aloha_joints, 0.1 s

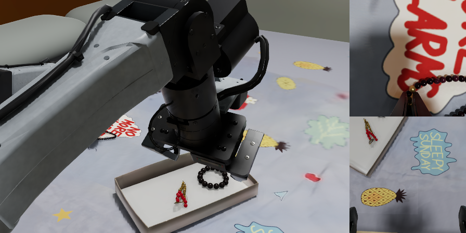R joints -12 77 97 -84 -7 -12, 274 -238 550, 45 3 -89, 3 -100 -2, 97. L joints 5 146 131 -52 -4 -8, 580 268 283, 37 11 -92, 24 -97 -2, 6. Camera -104 -396 852, 76 42 -49, 49 -87 0
[0.087, 2.556, 2.280, -0.907, -0.076, -0.134, 0.07, -0.214, 1.346, 1.686, -1.466, -0.120, -0.202, 0.99]

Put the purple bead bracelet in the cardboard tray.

[0.085, 2.433, 2.260, -0.978, -0.060, -0.133, 0.00, -0.214, 1.346, 1.686, -1.466, -0.120, -0.202, 1.00]
